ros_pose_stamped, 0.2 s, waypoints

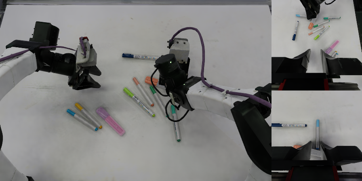R 412 -118 33, 78 -7 -63, -8 -100 2, 28. L 352 128 111, 3 -87 -49, -100 -5 2, 42. Camera 4 1 802, 41 1 -91, 1 -100 -1
right_pose: {position: {x: 0.4116, y: -0.1175, z: 0.0327}, orientation: {x: 0.901, y: -0.033, z: 0.432, w: 0.026}}
right_gripper: {position: 0.0283}
left_pose: {position: {x: 0.3525, y: 0.1284, z: 0.1107}, orientation: {x: 0.628, y: -0.593, z: 0.358, w: 0.354}}
left_gripper: {position: 0.0418}

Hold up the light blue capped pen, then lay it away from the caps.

right_pose: {position: {x: 0.4153, y: -0.1211, z: 0.0231}, orientation: {x: 0.898, y: -0.037, z: 0.439, w: 0.021}}
right_gripper: {position: 0.0271}
left_gripper: {position: 0.0422}
